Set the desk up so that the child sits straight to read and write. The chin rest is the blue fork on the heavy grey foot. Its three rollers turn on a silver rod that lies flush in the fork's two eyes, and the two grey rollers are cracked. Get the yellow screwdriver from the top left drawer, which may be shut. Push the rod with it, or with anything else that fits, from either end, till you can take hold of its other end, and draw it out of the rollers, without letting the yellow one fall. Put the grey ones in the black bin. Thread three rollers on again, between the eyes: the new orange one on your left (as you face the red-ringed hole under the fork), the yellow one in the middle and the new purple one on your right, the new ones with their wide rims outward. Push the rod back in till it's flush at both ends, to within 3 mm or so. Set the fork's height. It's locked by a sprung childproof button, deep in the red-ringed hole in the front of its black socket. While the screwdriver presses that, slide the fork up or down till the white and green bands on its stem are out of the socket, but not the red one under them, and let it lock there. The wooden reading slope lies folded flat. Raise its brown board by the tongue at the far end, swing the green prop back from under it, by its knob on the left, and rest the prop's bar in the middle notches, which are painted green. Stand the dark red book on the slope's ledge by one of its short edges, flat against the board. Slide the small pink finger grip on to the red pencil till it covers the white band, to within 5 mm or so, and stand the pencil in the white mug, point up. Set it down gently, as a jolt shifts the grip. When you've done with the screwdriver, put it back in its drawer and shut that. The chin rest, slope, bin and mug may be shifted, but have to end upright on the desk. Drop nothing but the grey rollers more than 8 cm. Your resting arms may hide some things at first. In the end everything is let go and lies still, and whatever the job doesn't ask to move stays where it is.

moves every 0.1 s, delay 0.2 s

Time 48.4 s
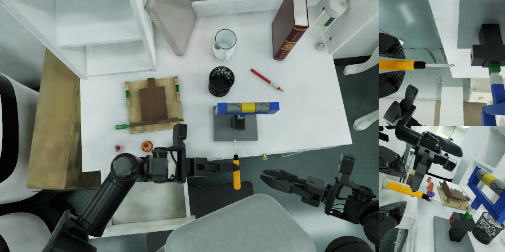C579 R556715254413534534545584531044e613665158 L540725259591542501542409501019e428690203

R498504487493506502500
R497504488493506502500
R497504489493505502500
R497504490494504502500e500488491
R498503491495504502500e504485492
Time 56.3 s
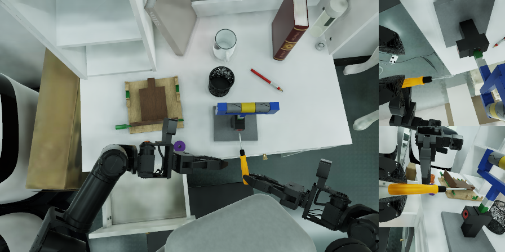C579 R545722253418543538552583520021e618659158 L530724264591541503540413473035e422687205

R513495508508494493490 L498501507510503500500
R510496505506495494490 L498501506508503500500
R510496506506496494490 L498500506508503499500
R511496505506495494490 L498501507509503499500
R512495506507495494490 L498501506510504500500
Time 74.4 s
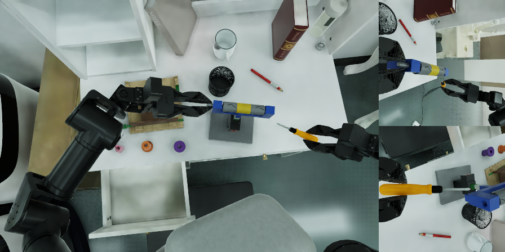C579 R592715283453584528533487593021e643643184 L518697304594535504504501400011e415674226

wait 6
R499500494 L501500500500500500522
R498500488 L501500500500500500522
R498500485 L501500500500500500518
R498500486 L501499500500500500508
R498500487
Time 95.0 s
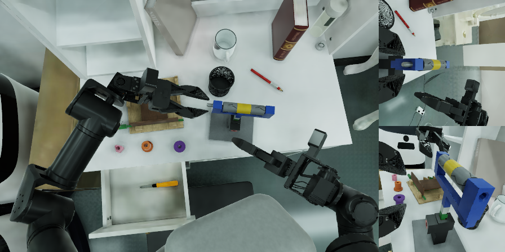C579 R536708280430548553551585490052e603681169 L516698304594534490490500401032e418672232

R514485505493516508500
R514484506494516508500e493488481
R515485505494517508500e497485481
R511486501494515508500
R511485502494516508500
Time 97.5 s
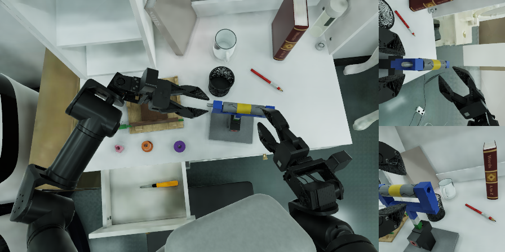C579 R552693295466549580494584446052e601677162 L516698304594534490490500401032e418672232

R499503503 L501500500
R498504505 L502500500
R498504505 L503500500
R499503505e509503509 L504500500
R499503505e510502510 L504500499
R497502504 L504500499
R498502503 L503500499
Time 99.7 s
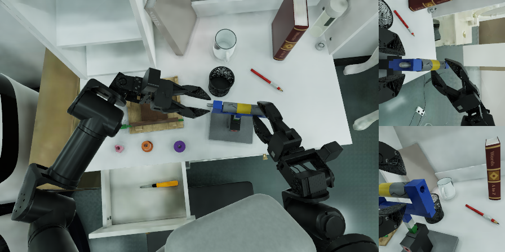C579 R550698302466549580495584446052e604681170 L517698304594534491490500401032e419672232

R499500500500500500460 L502500500500501500468
R499500500500500500460 L503500500500501500468
R500500500500500500460 L501500500500500500478
R501500500500500500472 L499500500500500500492
R501500500500500500472 L494500501500500500492
R501500500500500500472 L489501501500500500492
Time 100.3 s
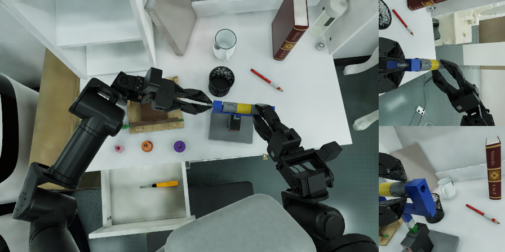C579 R549698301466549580495584446030e603682170 L518697304594534490489500401009e419672232

L485501502
L485500502
L490501502
L491501502
L490500501
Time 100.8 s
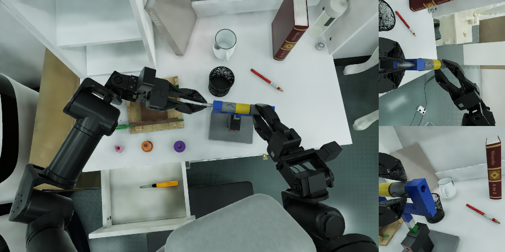C579 R549698301466549580494584446030e603681170 L514697304593534490489501401009e417672232

L489500501
L490501502
L490501502
L490501501
L491501501
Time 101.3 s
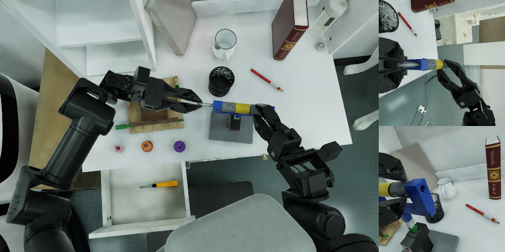C579 R549698301466549580494584446030e604681170 L510697304593534489489501401009e416671231

L492501501
L492501501
L492501501
L493501501
L493501501
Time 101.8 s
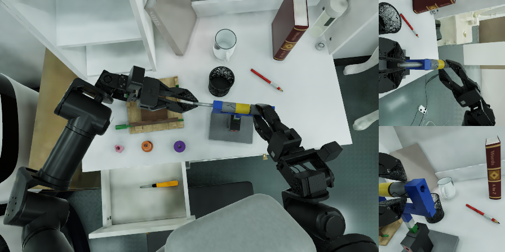C579 R549698301466549580495584446030e604681170 L507697305593534490489501401009e415671231

L493501501
L493501501
L493501501
L493501501
L493501501
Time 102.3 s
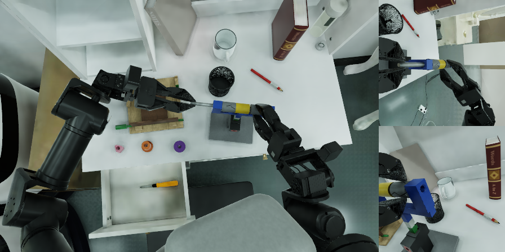C579 R549698301466549580495584446030e604681170 L505697305593534490489501401009e415670231

L493501501
L493501501
L494501501
L495501501
L496501500
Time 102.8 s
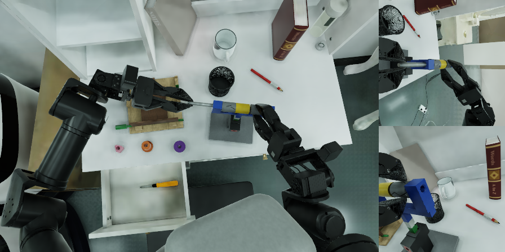C579 R549698301466549580495584446030e604681170 L503697305593534490489501401009e414670230

L497501500
L497501500
L497501500
L497501500
L498500500
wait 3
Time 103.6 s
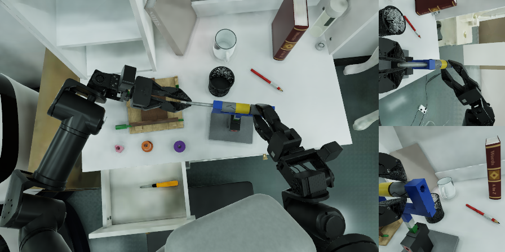C579 R549698301466549580495584446030e604681170 L502697305594534490489501401009e414670230

R499489494
R498477488
R497470491500498499490
R496470495499496499490
R496475514498493498490
R496482529497489497490
R499485539498489496490
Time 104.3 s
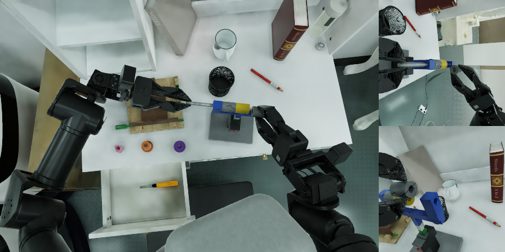C579 R548688298463553577499582443030e605682174 L502697305594534490489500401009e414670230

R499488540498489496490e511509568
R497496538496489496490e509502563
R498501538495491496490
R495510534494492497490
R492516530494492498490
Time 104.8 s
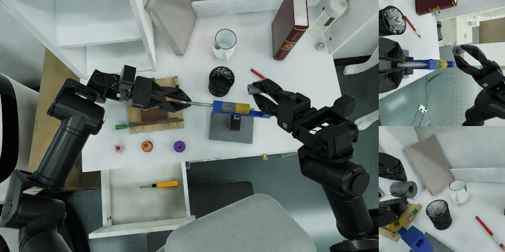C579 R545685315452562562516576437030e612686205 L502697305594534490489500401009e414670230

R492523525493494499490e507489534
R493525522493496499490e505489529
R493529517493496499490
R491530515493497499490
R490531513492499500490
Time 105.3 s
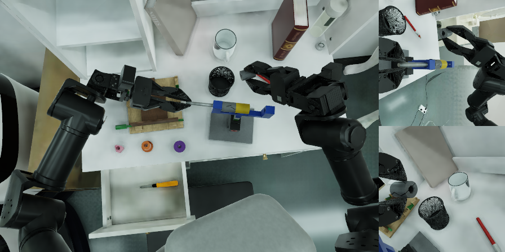C579 R542696328447570549526568431030e613683224 L502697305594534490489500401009e414670230

R488531511493499501490
R486531509493500501490
R485531508492502501490
R489518505495501500490
R489514504496502500490e494499510
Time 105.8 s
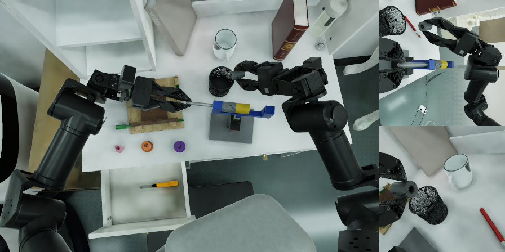C579 R536714334447576538525557422030e608683232 L502697305594534490489500401009e414670230

R486515505495503501490e491500510
R484516502494502501490
R490508502497501500490
R495506504
R496508506
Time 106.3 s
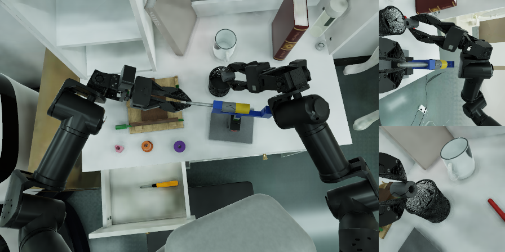C579 R532721336448578534522551417030e603684236 L502697305594534490489500401009e414670230

R495509505
R496507505
R496505504
R496504503
R496504503
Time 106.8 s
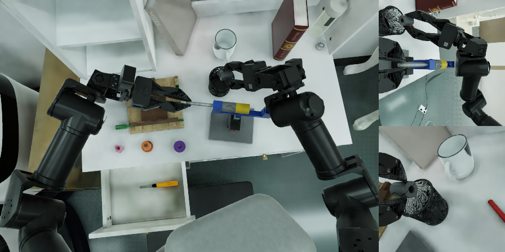C579 R530724338448579534522550416030e601684238 L502697305594534490489500401009e414670230

R497504503
R497504503
R496505501
R496505498
R496505496
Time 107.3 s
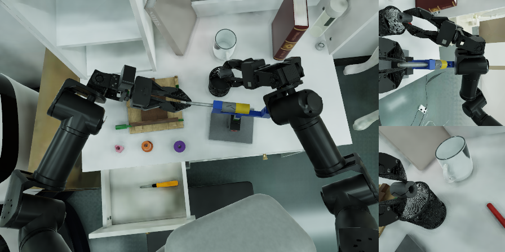C579 R530725341448578535521551417030e600683239 L502697305594534490489500401009e414670230

R496505496
R496505496
R496505496
R496504496
R496504496
R496504497
R496504497499500501524
R496504496499500501524
R497504496499500500521
R497504496498500500509
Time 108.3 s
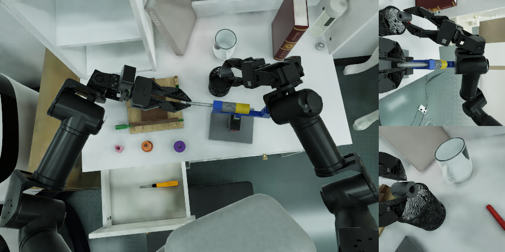C579 R530725341448578535521552417038e600683240 L502697305594534490489500401009e414670230

R496504495
R495504496
R495503496
R496503496
R496503496
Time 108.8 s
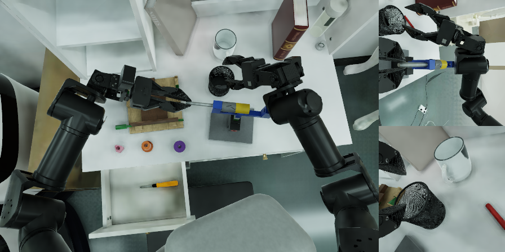C579 R530725341449578535521551417052e600683240 L502697305594534490489500401009e414670230

R496503496
R499481495501499501500
R502460494503499502500
R510443493508499505500
R516441490510500507500
R517446483509499507500
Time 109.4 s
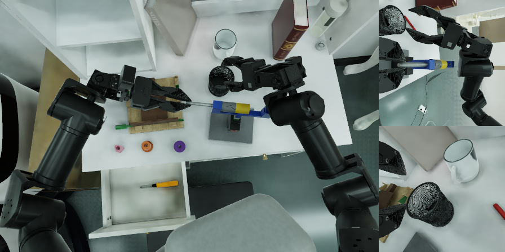C579 R529714337445575536521554419052e603683236 L502697305594534490489500401009e414670230

R516446482510498507500
R517447480511498506500
R516448478512498506500
R515458477512499504500
R515469477511500502500
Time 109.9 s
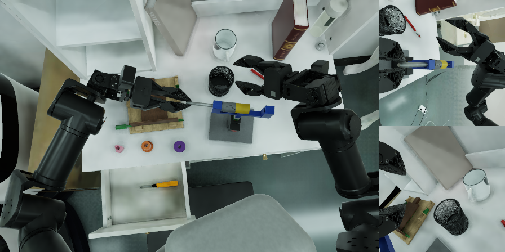C579 R535689325433561544517569430052e612683223 L502697305594534490489500401009e414670230

R512481474509502501500
R512488473509505500500
R510496470507509498500
R509501470506512497500
R507504469505513498500
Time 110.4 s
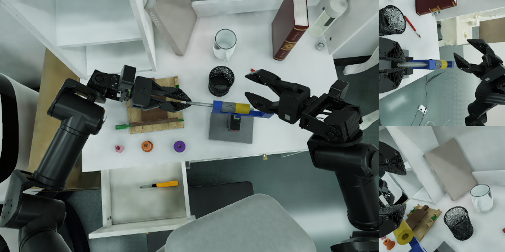C579 R540682311436552557511579440052e614684202 L502697305594534490489500401009e414670230

R507507469504514498500
R505509468503515497500
R503510468502516497500
R499515478502513499500e466490452
R495520488501511500500
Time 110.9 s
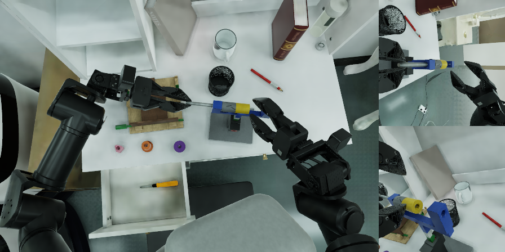C579 R544686298455550574501583445052e607683177 L502697305594534490489500401009e414670230

R495519502500507499500
R492513511e503509516
R498506517e513510523
R498501513
R499500511
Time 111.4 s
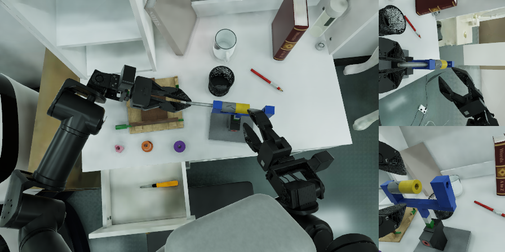C579 R541696296466550579494583445052e596683167 L502697305594534490489500401009e414670230

R500500510
R501499510e510504514
R501498509e512503514
R500497508
R501498508
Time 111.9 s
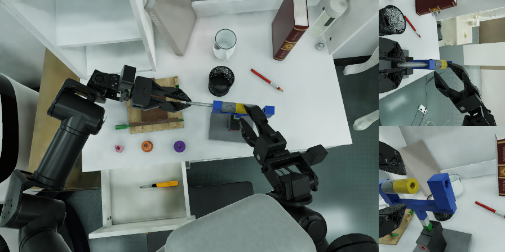C579 R539698300466550580494583445052e598685172 L502697305594534490489500401009e414670230

R502498508
R501498508
R502496506e506501508
R503495505e507500507
R503494504
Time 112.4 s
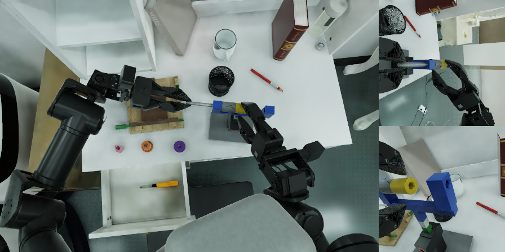C579 R538699302466550579494583445052e598686175 L502697305594534490489500401009e414670230

R503494504
R503495503
R504495503
R504495503
R504495504
R504495504
R504495504
R504495504
R504495503
R504496502
R503498502
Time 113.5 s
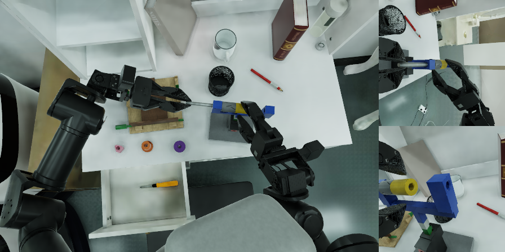C579 R538699302466550580494584445052e600686176 L502697305594534490489500401009e414670230

R502498502
R502498501
R502498501
R502499501
R502499501
R502499501
R502499501
R502499501
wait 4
R500499500500500500460
R500499500500500500460
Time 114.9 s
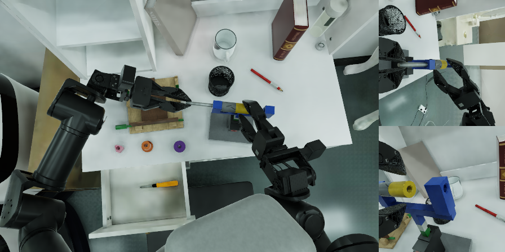C579 R539698303466549580495584446052e600686177 L502697305594534490489500401009e414670230

R500499500500500500460
R500500500500500500472
R500500500500500500472 L496500501
R500500500500500500472 L493500501
L491501502
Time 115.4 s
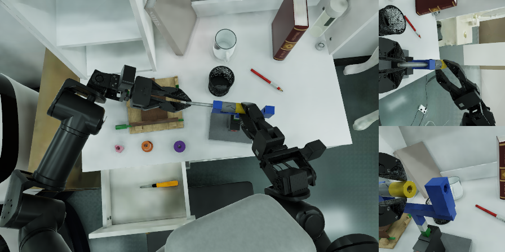C579 R539698303466549580495584446030e600686177 L502697305594534490489501401009e414670230

Re506499503 L492501502
Re506499503 L492500501
L491500501
L492500502
L494501501
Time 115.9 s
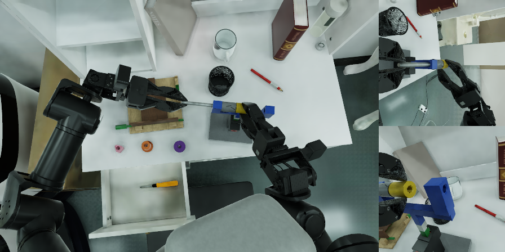C579 R540698303466549580495584446030e601686178 L499697306594534490489501401009e413669230

L494500501
L494500501
L495500501
L495500501
L495500501
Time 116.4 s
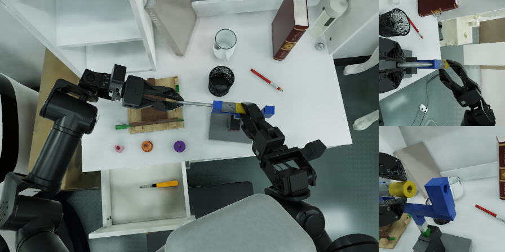C579 R539698303466549580495584446030e601686178 L497697306594534490489501401009e412669229

L494500501
L494500501
L494500501
L495500501
L495500501
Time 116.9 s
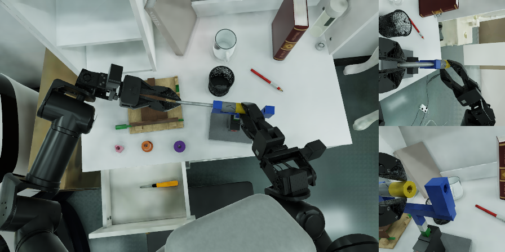C579 R539698303466549580495584446030e601686178 L494697306594534490489501401009e412669229

L495500501
L496500501
L497500501
L498500501
L498500501
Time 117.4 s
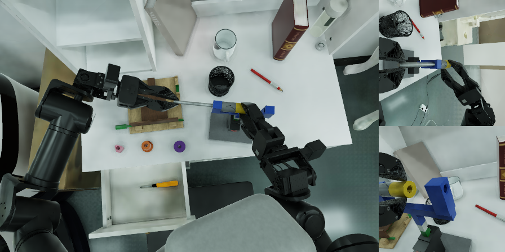C579 R539698303466549580495584446030e603685176 L493697306594534490489500401009e412668229

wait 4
R505493488
R510485476
R513492475502497495490
R512502478504495490490
R510514485505493486490e524475484
R507520491506491484490
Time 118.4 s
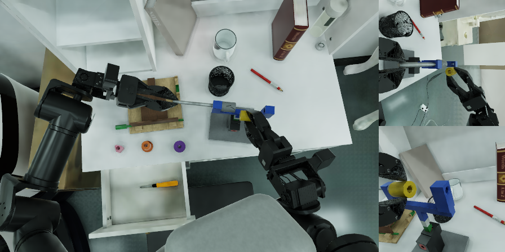C579 R543695294466548581502586449030e609678171 L493697306593534490489500401009e412668229

R510523494506492483490
R508523493506492484490
R507523493506491484490
R507524494506491483490
R508523494507491483490
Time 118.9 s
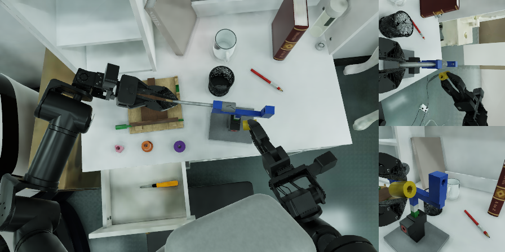C579 R546703291466547582531587462030e619669169 L493697306593534490489500401009e412668229

R507523494506491484490
R506524493506491484490e505493500
R506522494507491484490e503496499
R507523494506492484490
R506522495506491484490
